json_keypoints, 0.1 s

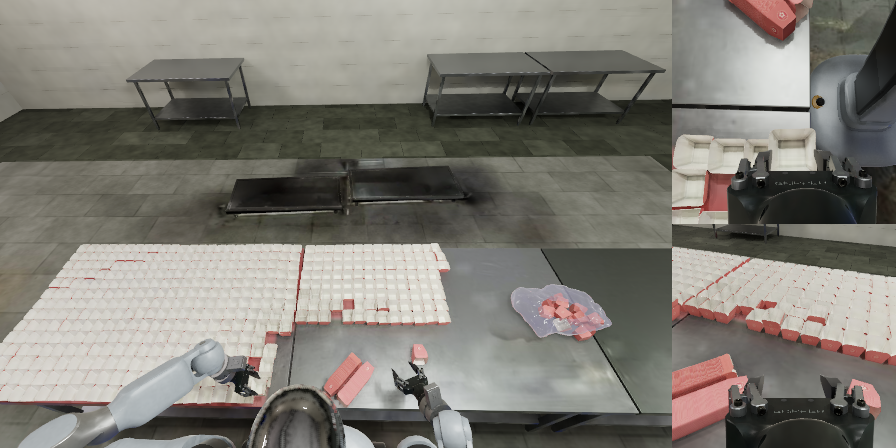R 329 -272 172, 76 29 -58, 35 -94 0, 68. L 267 261 131, 1 -34 -94, -100 -4 1, 51. Camera -47 -65 1322, 70 3 -72, 2 -100 -2
{"right": {"points": [237.7, -306.7, 241.8, 313.5, -231.2, 171.7, 344.6, -313.8, 172.0]}, "left": {"points": [265.8, 301.6, 244.4, 231.1, 259.9, 131.6, 302.3, 262.7, 131.1]}}

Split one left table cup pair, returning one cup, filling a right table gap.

{"right": {"points": [261.1, -257.5, 234.9, 330.5, -175.0, 166.2, 368.8, -254.6, 166.2]}, "left": {"points": [296.0, 265.5, 262.1, 268.8, 220.2, 149.1, 336.0, 230.7, 149.2]}}
